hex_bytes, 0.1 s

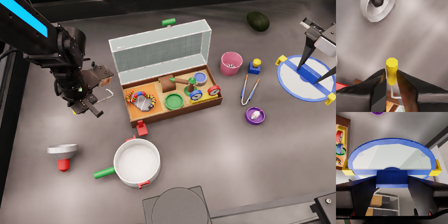R 314 441 341, -43 84 -34, 63 0 -78, 46. L -234 582 334, -13 99 6, -71 -13 69, 15. Camera 713, 0 88 48, 100 0 0

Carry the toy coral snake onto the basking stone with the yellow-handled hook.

800800800800800800FF58498358477EC7B872CFFF
